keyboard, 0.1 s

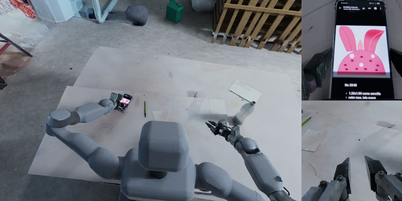R 412 1074 526, -42 53 73, 87 0 50, 24. L -200 1234 783, 27 76 59, 91 0 -41, 78. Camera 1245, 2 84 55, 100 -2 0

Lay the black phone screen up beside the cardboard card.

R> x1 L> r7 s1 x16
